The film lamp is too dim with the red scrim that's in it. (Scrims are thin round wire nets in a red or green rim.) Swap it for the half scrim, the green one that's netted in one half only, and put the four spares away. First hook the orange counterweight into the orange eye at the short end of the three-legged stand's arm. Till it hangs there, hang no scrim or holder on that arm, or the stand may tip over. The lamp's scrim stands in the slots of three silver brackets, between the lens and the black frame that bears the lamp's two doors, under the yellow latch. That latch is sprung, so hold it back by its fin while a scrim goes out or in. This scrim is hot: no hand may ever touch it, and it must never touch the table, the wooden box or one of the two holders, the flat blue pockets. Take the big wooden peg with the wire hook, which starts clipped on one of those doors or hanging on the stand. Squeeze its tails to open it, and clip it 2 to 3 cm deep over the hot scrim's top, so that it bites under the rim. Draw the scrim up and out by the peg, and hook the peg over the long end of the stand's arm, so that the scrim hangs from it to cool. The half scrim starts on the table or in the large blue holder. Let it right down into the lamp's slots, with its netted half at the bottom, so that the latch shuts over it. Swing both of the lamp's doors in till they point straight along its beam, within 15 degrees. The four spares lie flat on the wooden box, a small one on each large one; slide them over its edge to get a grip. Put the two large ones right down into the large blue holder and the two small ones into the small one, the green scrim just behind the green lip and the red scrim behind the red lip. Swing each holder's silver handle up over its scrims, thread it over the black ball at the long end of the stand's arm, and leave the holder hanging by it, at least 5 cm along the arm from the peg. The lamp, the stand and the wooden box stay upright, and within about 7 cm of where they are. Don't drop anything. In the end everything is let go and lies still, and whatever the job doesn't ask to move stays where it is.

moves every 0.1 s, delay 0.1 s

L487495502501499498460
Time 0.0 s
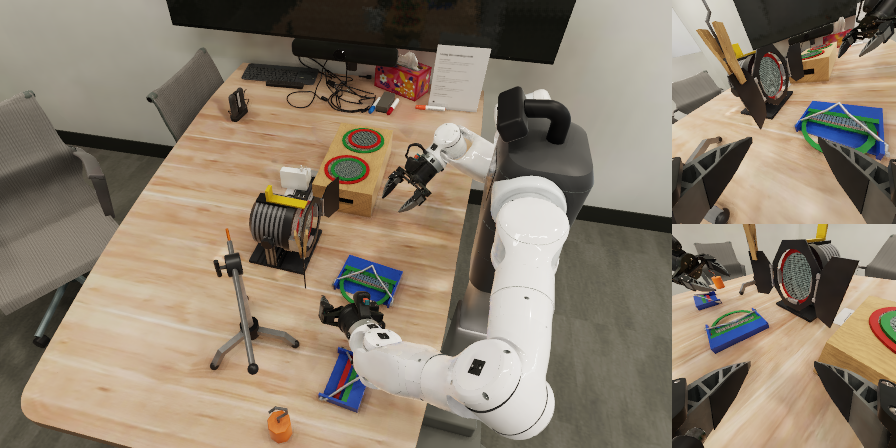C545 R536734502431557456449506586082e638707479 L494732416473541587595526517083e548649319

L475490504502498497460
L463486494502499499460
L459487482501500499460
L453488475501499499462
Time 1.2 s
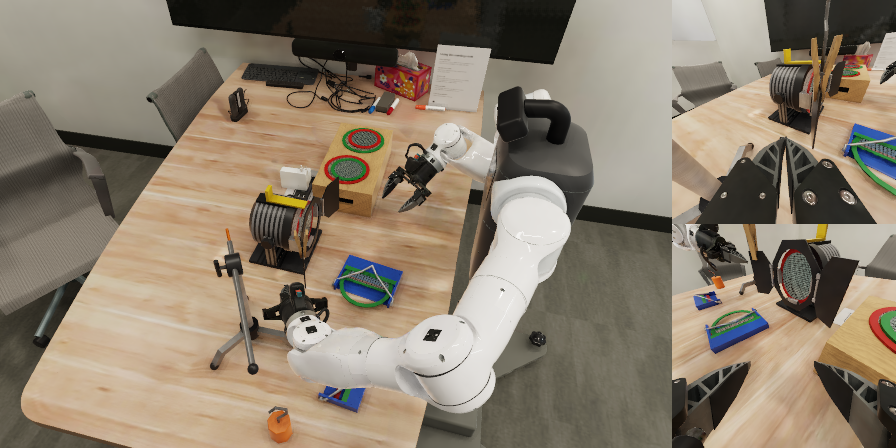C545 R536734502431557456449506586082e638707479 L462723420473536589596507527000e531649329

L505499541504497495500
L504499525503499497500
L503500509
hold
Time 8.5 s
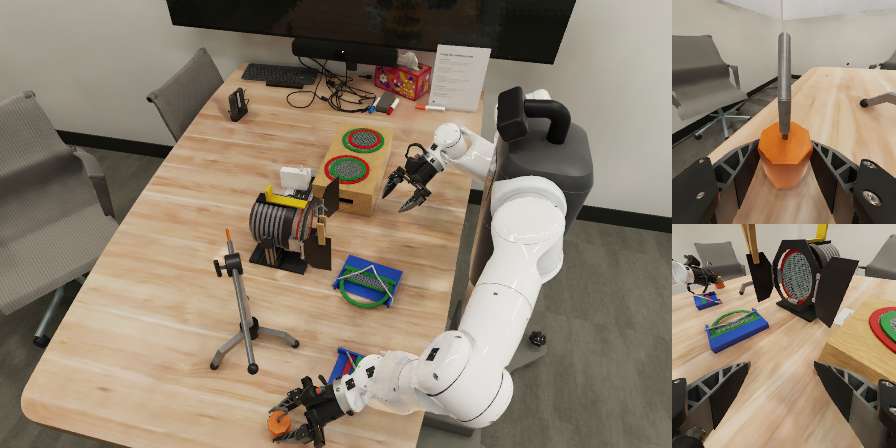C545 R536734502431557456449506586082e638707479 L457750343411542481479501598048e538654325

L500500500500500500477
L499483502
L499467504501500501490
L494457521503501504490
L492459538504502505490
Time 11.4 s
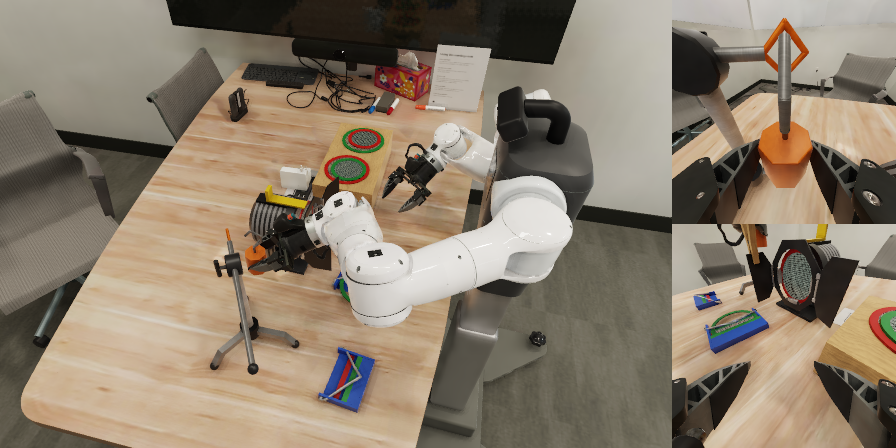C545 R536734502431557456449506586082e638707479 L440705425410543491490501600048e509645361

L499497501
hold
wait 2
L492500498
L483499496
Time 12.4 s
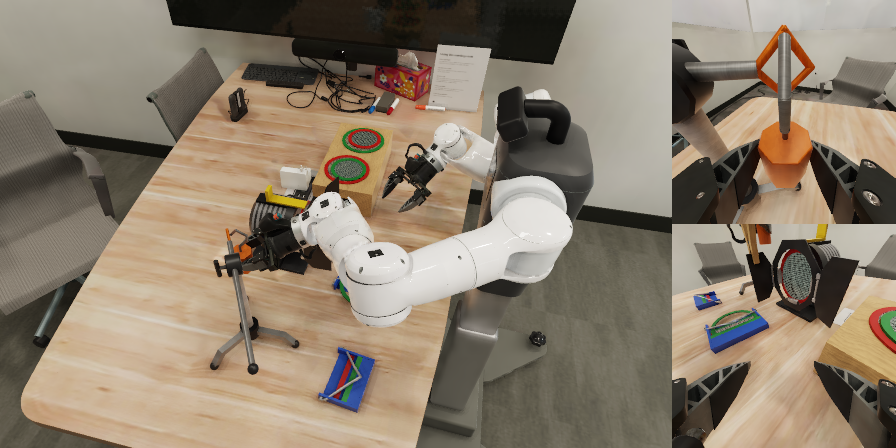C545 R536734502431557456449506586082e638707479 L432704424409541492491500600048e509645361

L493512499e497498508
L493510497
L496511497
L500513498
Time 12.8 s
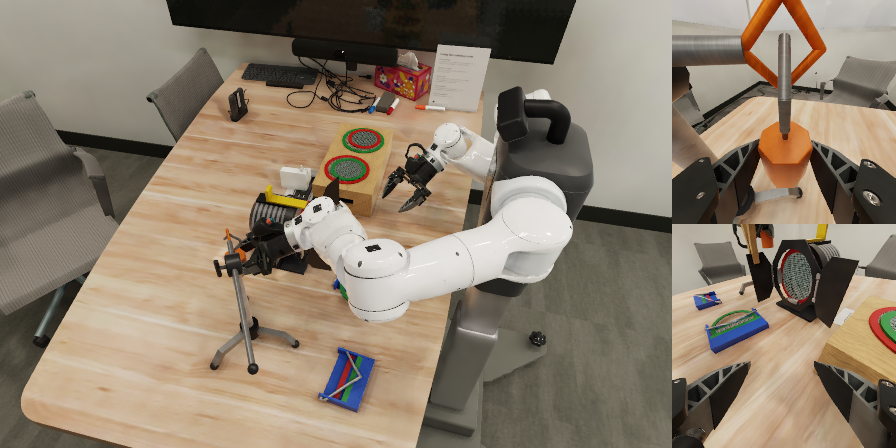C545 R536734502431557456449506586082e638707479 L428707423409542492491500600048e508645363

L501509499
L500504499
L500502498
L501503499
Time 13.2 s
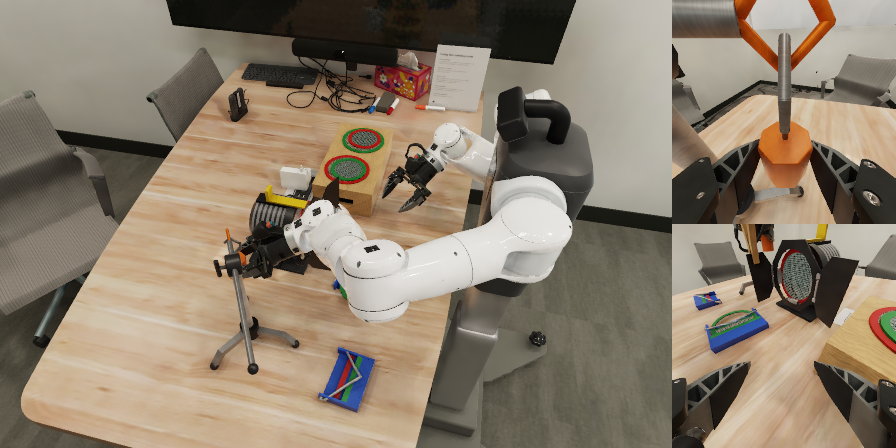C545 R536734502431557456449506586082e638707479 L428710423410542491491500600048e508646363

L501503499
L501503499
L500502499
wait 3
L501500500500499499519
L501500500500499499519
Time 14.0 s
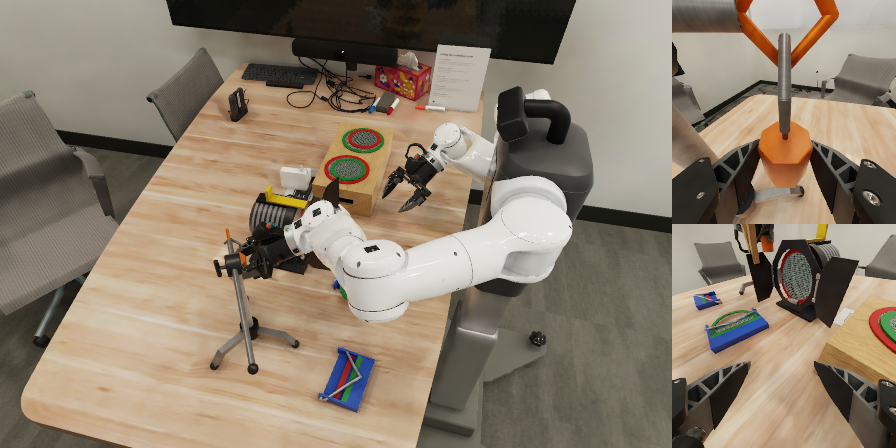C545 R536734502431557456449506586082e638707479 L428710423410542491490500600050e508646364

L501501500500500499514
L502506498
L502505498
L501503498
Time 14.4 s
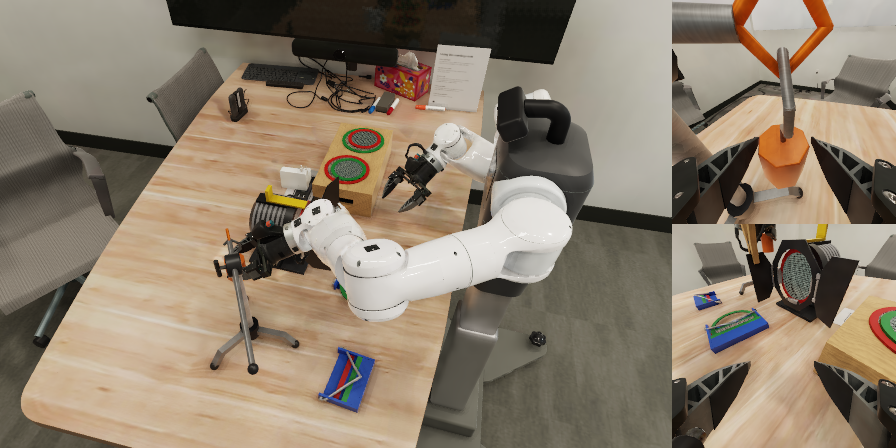C545 R536734502431557456449506586082e638707479 L428709424410542491490500600065e508646364

L501501499
L515494501
L530487503
L535482507
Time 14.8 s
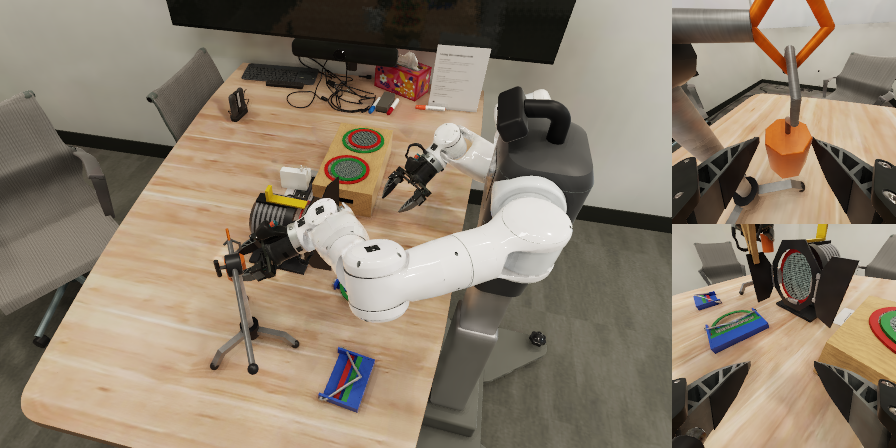C545 R536734502431557456449506586082e638707479 L432708423410543490489501599065e508644362

L535482507
L534472511501510494492
L534463514502518489492e519467464
L534452515504521485495e527465457
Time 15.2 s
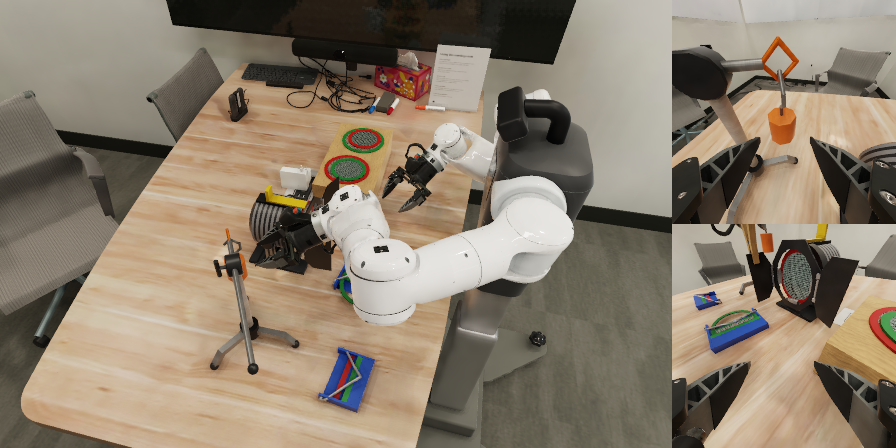C545 R536734502431557456449506586082e638707479 L447699426413549499499501600061e511638356

L539452518504523481500
L544453520506519480500
L548459521506516480500
L549471521505511484500
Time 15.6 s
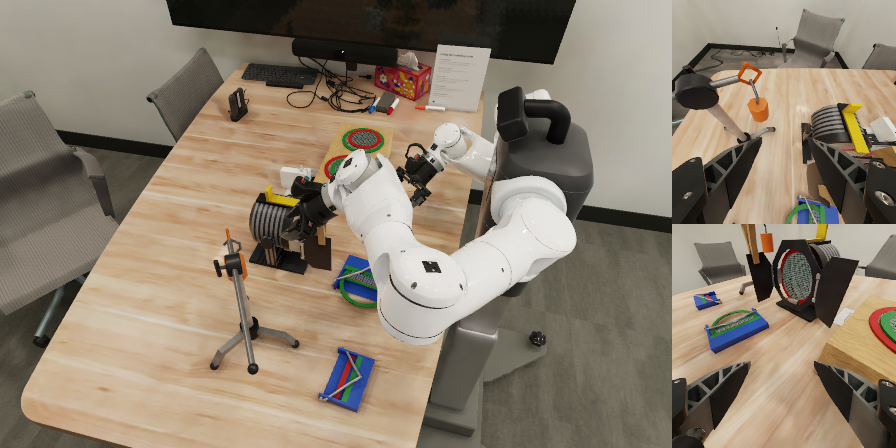C545 R536734502431557456449506586082e638707479 L466683434436573525528491596058e521627342

L547480520504506487500
L544494519502502492500
L538500518501499497500
L535509516499498502500
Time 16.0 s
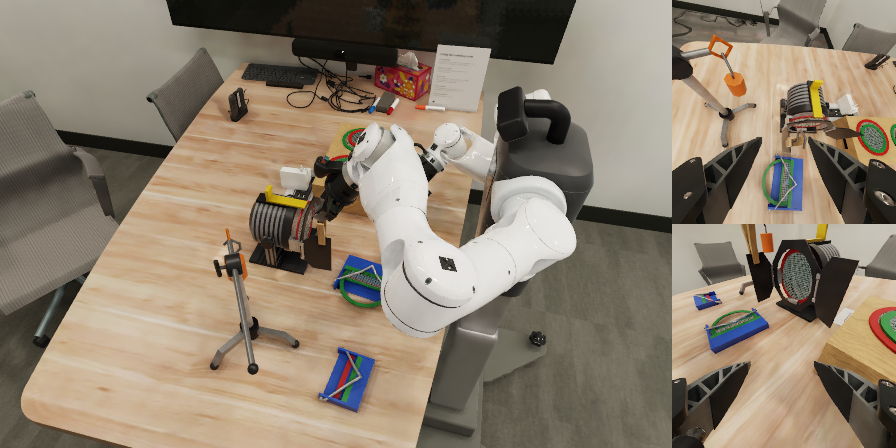C545 R536734502431557456449506586082e638707479 L484677441451581532530481593058e522623343

L528512514498496507500
L521518512496496511500
L515521510494497515500
L510522508492498517500
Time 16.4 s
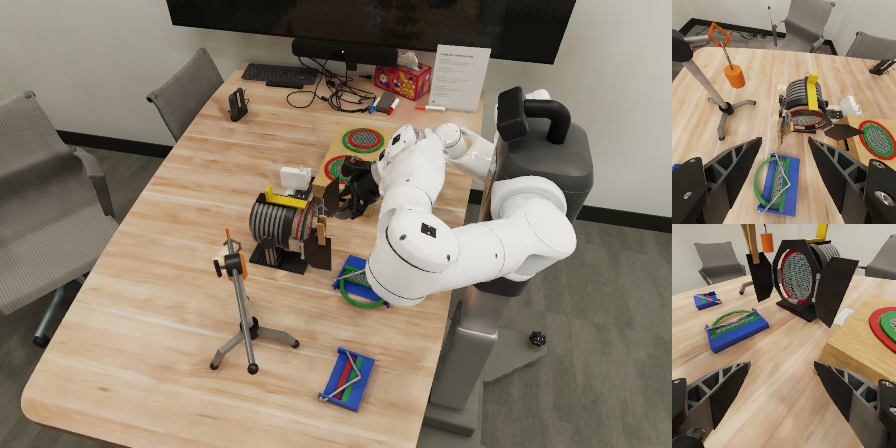C545 R536734502431557456449506586082e638707479 L493682446438574526525488596058e517618355

L506522507492498518500e494471566
L504514504495500510500e501477543
L502504500497502504500
hold
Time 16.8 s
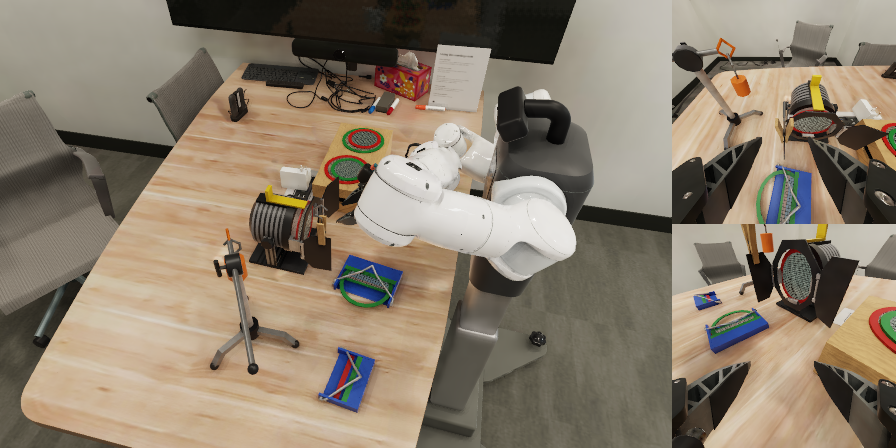C545 R536734502431557456449506586082e638707479 L495689448425563518523500597058e514611374

hold
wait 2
L491507503
L482515504499501499500
L478520503e500499506
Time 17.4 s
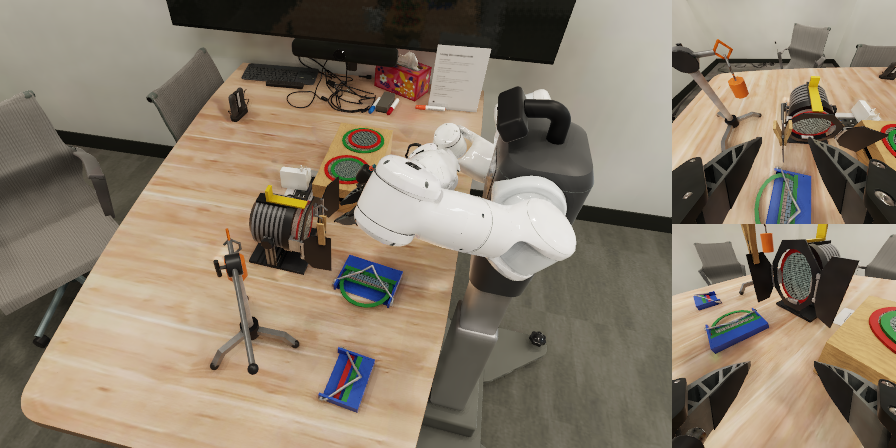C545 R536734502431557456449506586082e638707479 L493691449425563520525500597058e514611374

L476519503e500497508
L478516503
L481515503
L486512503
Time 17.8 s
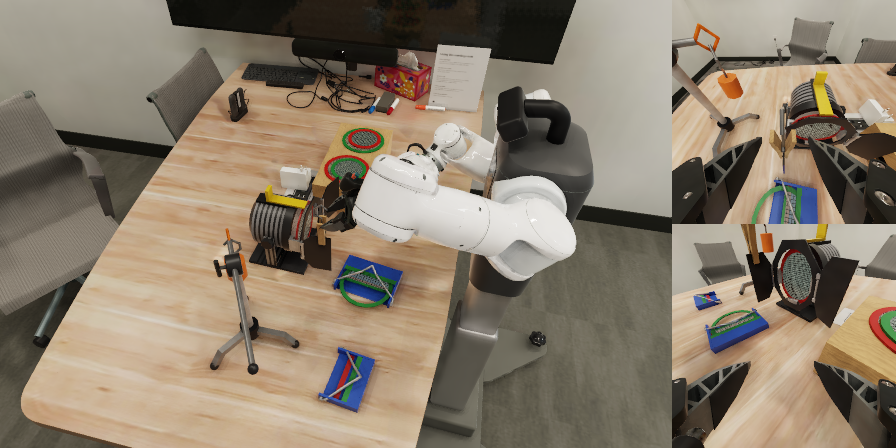C545 R536734502431557456449506586082e638707479 L484698451425563519525500597058e513612377

L489509502
L494505501500500500460e501498503
L498502500500500500460e502496502
L499499499500500501460
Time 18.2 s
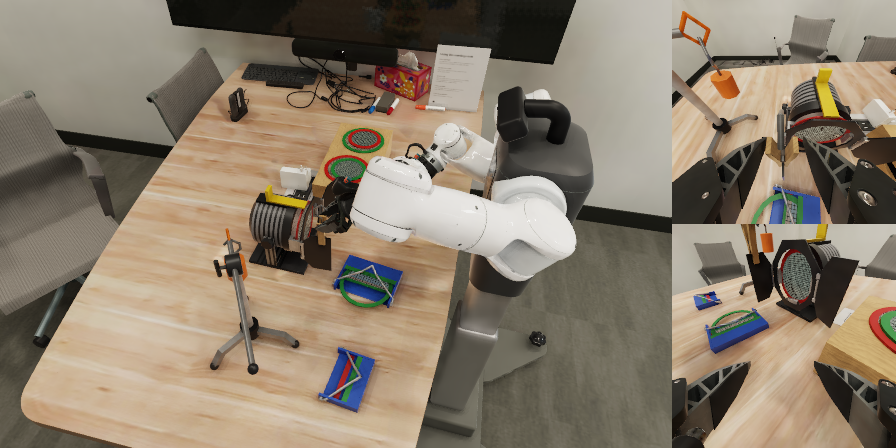C545 R536734502431557456449506586082e638707479 L481701451425564519525500597036e512614378

L499500500500500500472
L500500500500500500475
L500500500500500500475
L500500500500500500475
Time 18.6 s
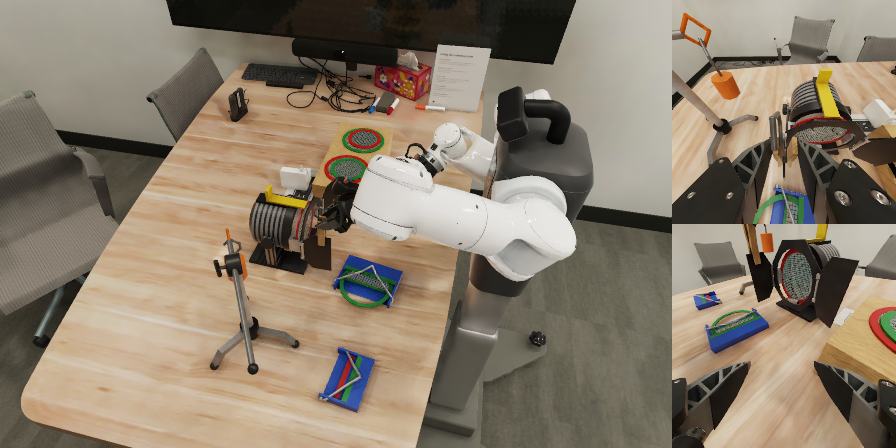C545 R536734502431557456449506586082e638707479 L481701451425563519525500597025e512613378

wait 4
R504481504494498500460 L500486500
R509462507489496501460 L500472500
R502450510484495501460e498495545 L498469503503507500490
R495445508479494499460e499487562 L498476504504515499490
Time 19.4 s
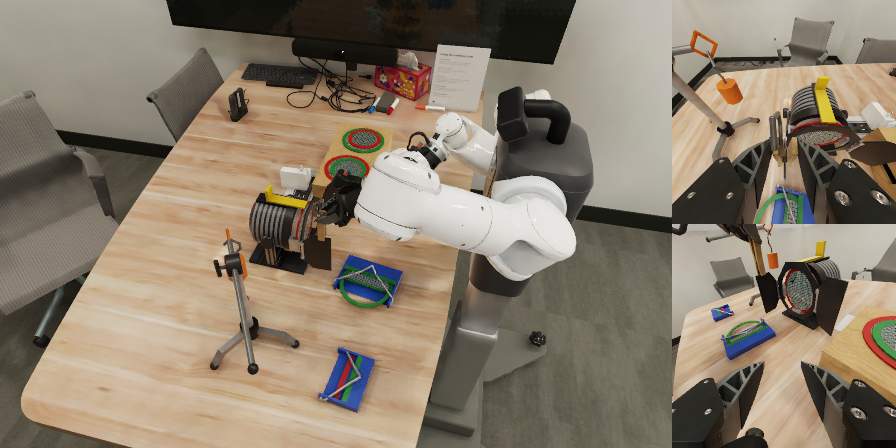C545 R537723503433550446446517582042e636707487 L481694452426564521528500596025e515611374

R480448504477493494464 L495482506505522499490
R466452498474493491482 L492485510506527499490
R452460492475495489500 L489488512505528499490
R445470490478497485500 L486488516504528501490
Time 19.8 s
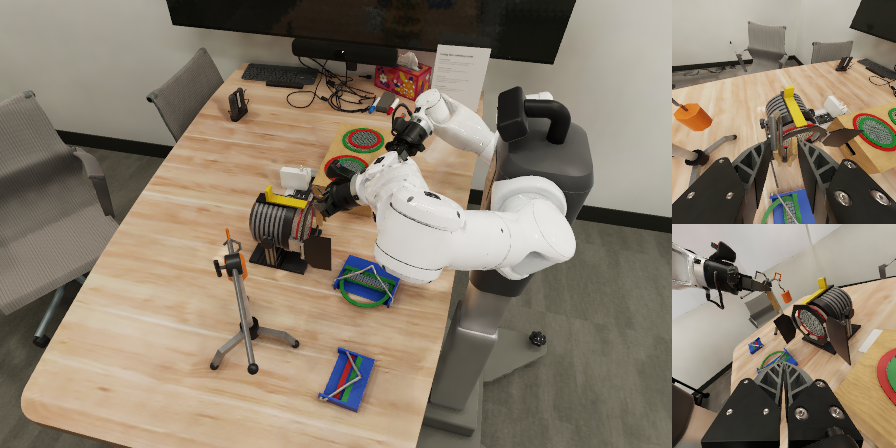C545 R527702503442532425443550565000e628702512 L480687458441563551561493579025e520612356

R441480487481500483500e471454567 L484490519503528502490
R436489486481503478500e465447563 L483492521502529502490
R427497484480507473500e451449553 L482495522501529502490
R419502484481510469500e439453542 L482496523500528503490
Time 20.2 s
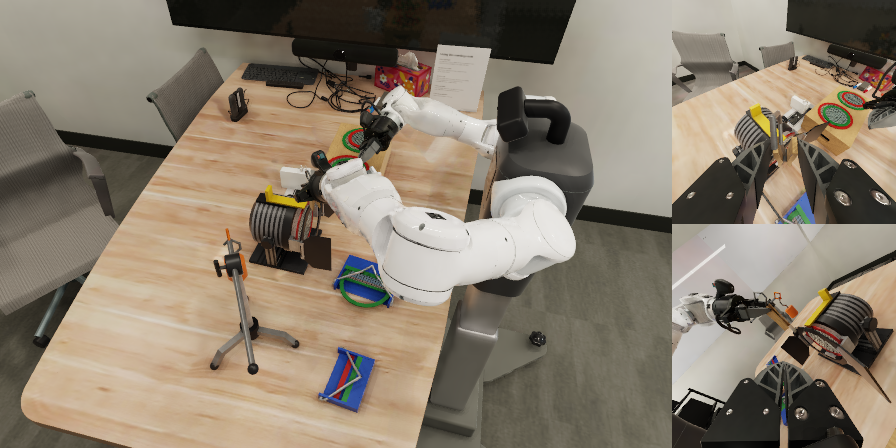C545 R507693498447521418451572549000e614693530 L476683468470559575590492542025e520615351

R416509485483513466500e433465526 L485499522499528504490
R414514486485515464500e429478509 L486499521498528504490
R417517485488516465500e431484499 L488501516498525503490
R423517482489515467500e433486492 L490502513498523504490
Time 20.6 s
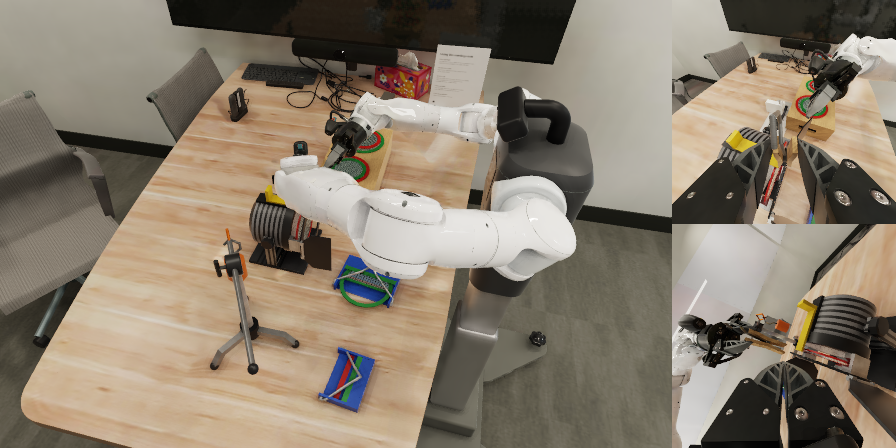C545 R482694493443522421483591537000e596684537 L473682476502559580600496500025e514616364

R433516481492514471500e441487488 L493505508497521503490
R445514484494513476500e450490485 L495505506497519503490
R473505492497506490500 L495503503499510502490e494511517
R494501500 L496501502e497507503
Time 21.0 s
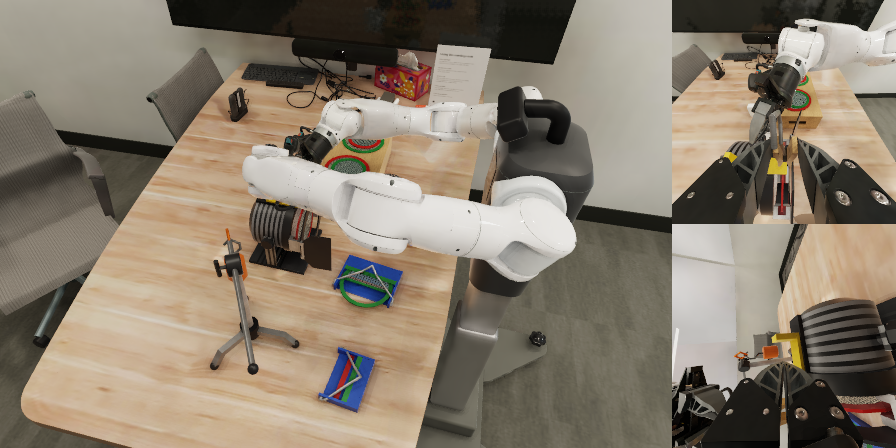C545 R458699487438534429522594526000e576680533 L471684479523563574596499471025e510620377

hold
hold
hold
hold
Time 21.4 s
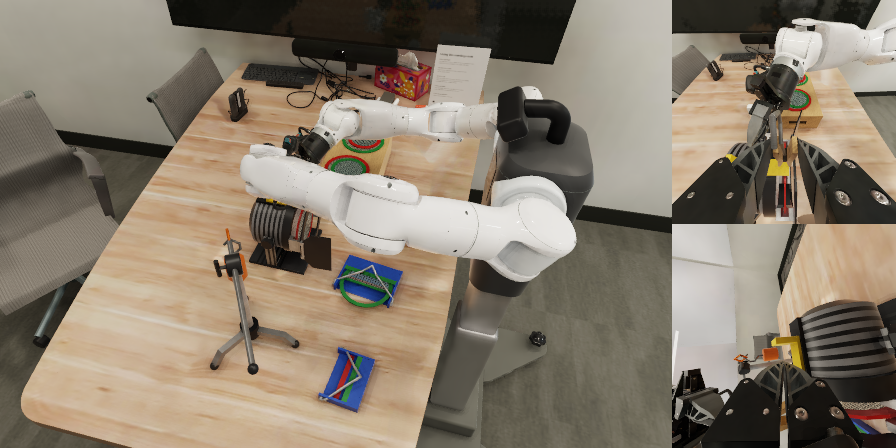C545 R457699487438534429523594526000e574680532 L471684480524562574595499470025e509622378

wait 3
R492504494 L501507498
R484508488 L501515496
R483508487501500500500 L502512496
R484507492 L502505498
R485503498
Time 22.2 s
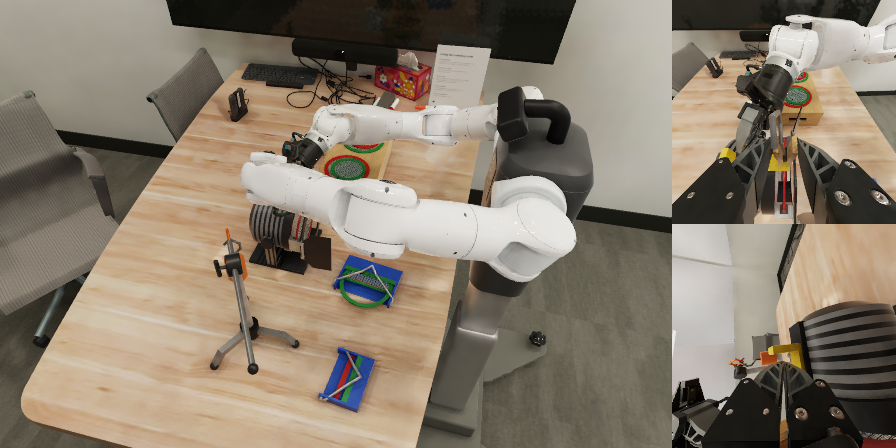C545 R451702483438535430523594527000e569681529 L471688479524562574595499470025e509623377

R487501501
R488499504e488489498
R488500503e488488498
R488500506
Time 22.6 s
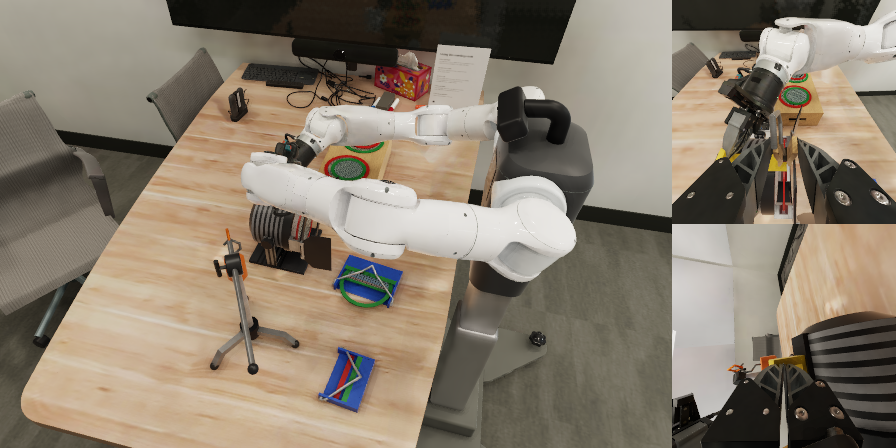C545 R446703483438535429523594527000e564679527 L471688479524562574595499470025e509623377

R488500505
R492500503
R496500502
hold
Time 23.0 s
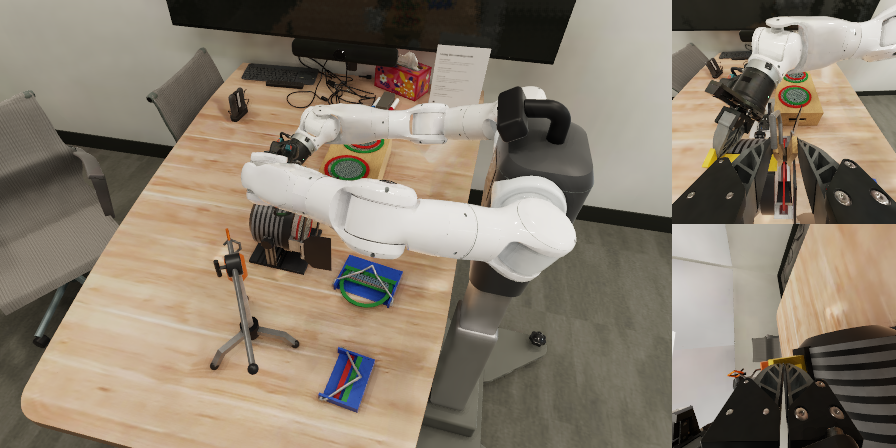C545 R443703485438535430523594527000e560676525 L471688479524562574595499470025e509623377

hold
hold
R497500501 L500505501
R495500501 L499509501
R497500501 L500512501
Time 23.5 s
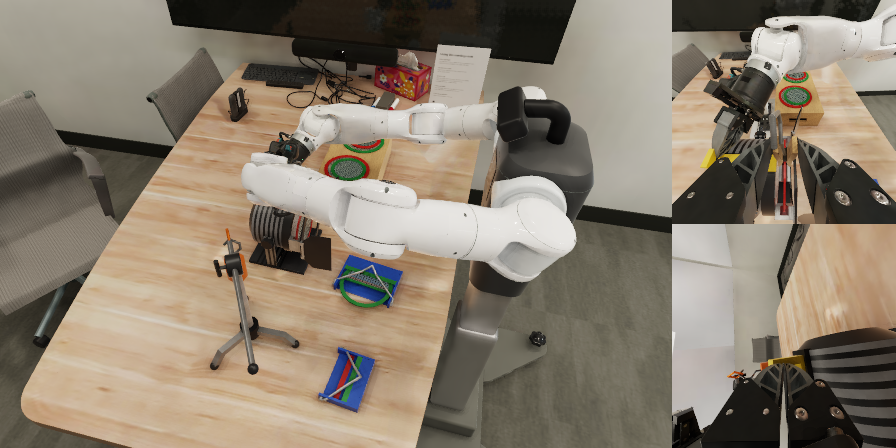C545 R442703485438535430523594527000e560676525 L471689479524562575595500470025e509623377

L499511500
L500514500
Re499492504 L499517500
Re499491505 L500519500
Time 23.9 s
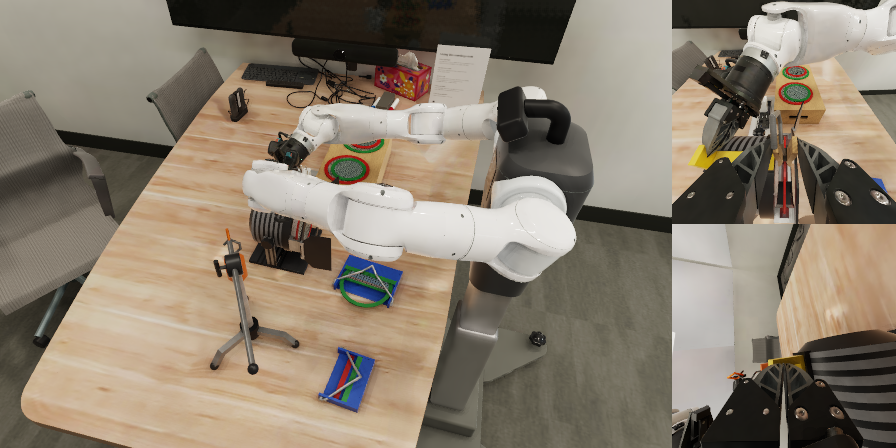C545 R442703485438535430523594527000e559676524 L471694479524562575595500470025e508626378

L500519501
L500512501500500500520
L500504500500500500520
L499500500500500500515
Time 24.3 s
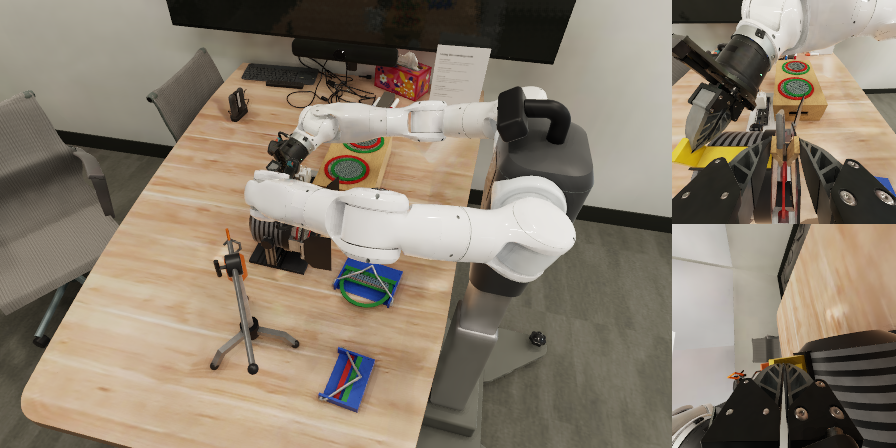C545 R442703485438535430523594527000e559674525 L471699479524562575595499470036e507628378

hold
hold
hold
hold
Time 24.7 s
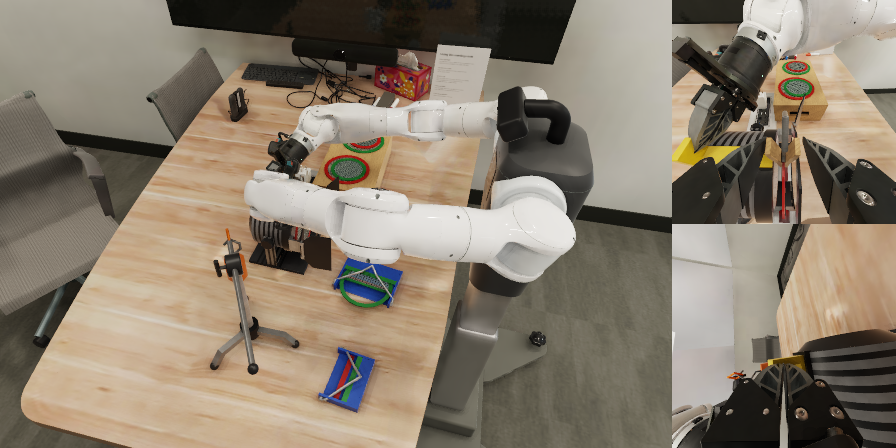C545 R442703485438535430523594527000e559674525 L471699479524562575595500470044e507629378

hold
hold
hold
hold
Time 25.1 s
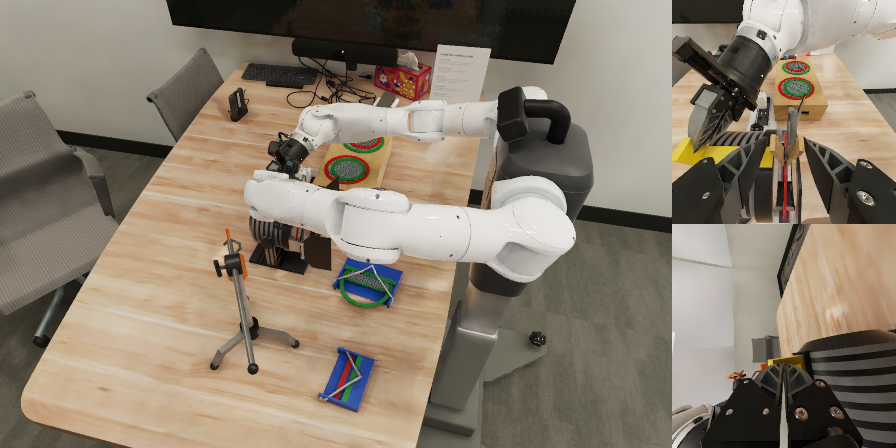C545 R442703485438535430523594527000e559674525 L471699479524562575595499470044e507629379

hold
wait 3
L500500500500500500495
L500500500500500500495
L500500500500500500495
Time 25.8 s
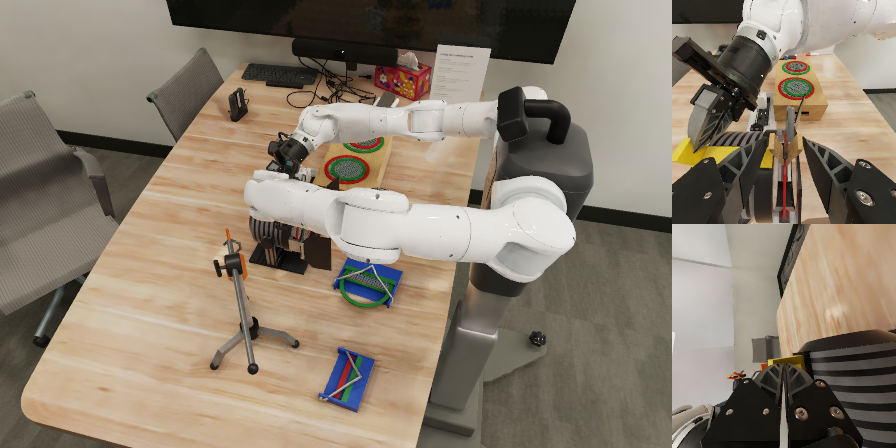C545 R442703485438535430523594527000e559674525 L471699479524562575595500470041e507629379

L500500500500500500495
L500500500500500500495
L500500500500500500495
L500500500500500500495
